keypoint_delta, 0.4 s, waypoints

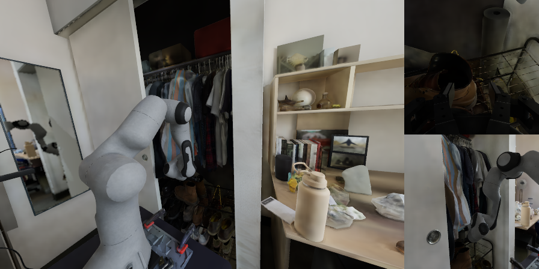R -88 532 916, 51 61 61, 76 1 -65, 48. Camera 494, -1 17 99, 100 7 0

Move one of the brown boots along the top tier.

R549560559495503500497503502
